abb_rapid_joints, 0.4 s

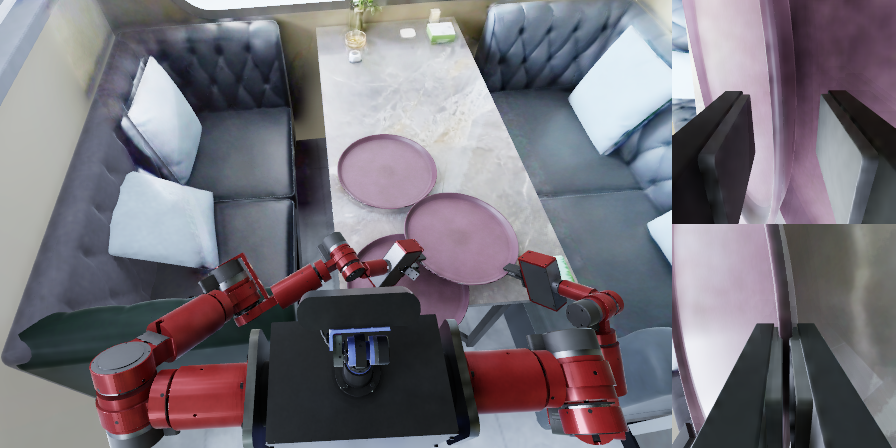R joints 97 -62 97 120 50 -77 -110, 358 -484 332, 66 41 -63, -52 -36 -78, 2. L joints -141 -119 -31 49 -28 -44 -94, 394 -213 348, 39 -71 -58, -30 49 -82, 26. Camera -151 31 1366, 56 -1 -83, -5 -100 -2
T_ROB_R: MoveAbsJ [96.5,-62.0,96.7,119.6,50.3,-77.1,-110.0], vmax, fine, tool0;
T_ROB_R: g_MoveTo 2.2;
T_ROB_L: MoveAbsJ [-140.9,-119.2,-31.4,48.9,-28.3,-43.5,-94.1], vmax, fine, tool0;
T_ROB_L: g_MoveTo 26.1;

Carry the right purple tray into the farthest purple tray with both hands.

T_ROB_R: g_MoveTo 0.0;
T_ROB_L: MoveAbsJ [-140.9,-120.0,-31.8,47.0,-28.3,-42.5,-93.2], vmax, fine, tool0;
T_ROB_L: g_MoveTo 26.3;
